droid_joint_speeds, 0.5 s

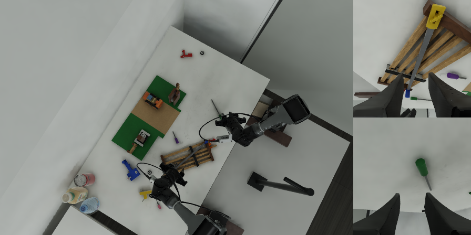R joints 60 89 -36 -41 59 -38, 203 -204 62, 43 -43 -79, 79 60 10, 31. L joints -10 101 -59 -37 61 -71, 275 136 73, -13 -49 -86, 98 -17 -5, 31. Camera 291 131 1440, 8 -14 -99, -86 -50 0

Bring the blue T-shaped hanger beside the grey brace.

[-0.37, -0.19, -0.08, 0.30, 0.03, 0.06, 0.65, -0.08, 0.17, -0.34, 0.81, 0.04, -0.36, 0.64]
